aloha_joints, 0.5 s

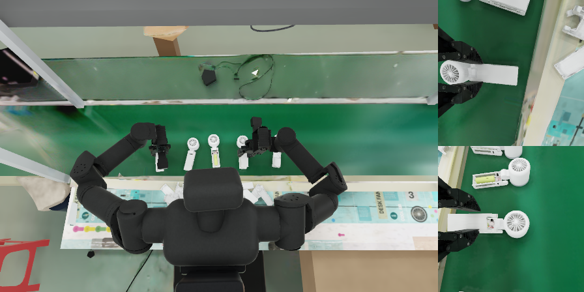R joints -28 -45 42 -99 -136 53 -71, 357 -146 52, 1 26 -96, -1 -96 -26, 37. L joints 131 126 111 -96 -44 -37 -83, 370 294 33, 0 25 -97, -18 95 24, 38. Camera -36 -31 1323, 33 1 -94, 0 -100 -1
[2.286, 2.204, 1.929, -1.680, -0.774, -0.642, -1.451, 0.35, -0.497, -0.782, 0.726, -1.726, -2.378, 0.930, -1.241, 0.34]

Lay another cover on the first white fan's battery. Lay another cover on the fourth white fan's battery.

[2.288, 2.203, 1.924, -1.665, -0.789, -0.649, -1.433, 0.25, -0.497, -0.782, 0.726, -1.726, -2.378, 0.930, -1.240, 0.24]
